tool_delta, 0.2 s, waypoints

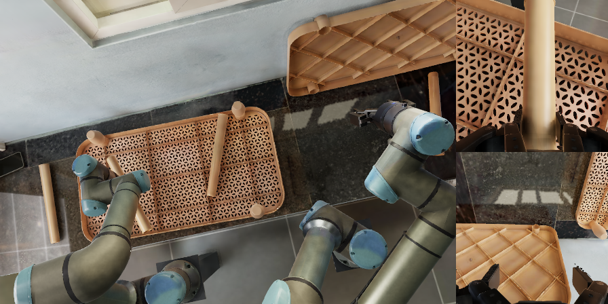R 278 1006 301, -11 88 45, -98 -1 -22, 87. L -551 1443 106, 15 96 -25, -86 0 -51, 40. Camera 1546, -11 98 18, 99 11 0

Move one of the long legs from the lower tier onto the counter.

R500500500500500500501 L503499483500500500460
